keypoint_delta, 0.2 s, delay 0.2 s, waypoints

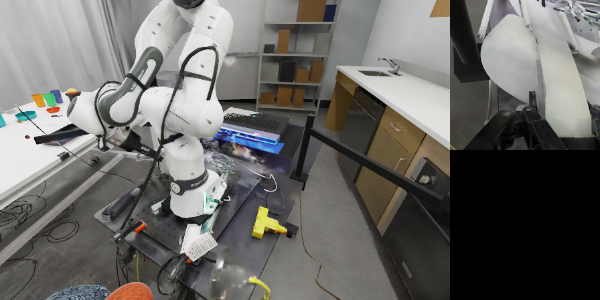R -283 474 739, 52 77 38, 74 -17 -66, 45. Camera 588, 0 51 86, 100 0 0

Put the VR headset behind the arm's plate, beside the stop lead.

R501505494522497473464510527
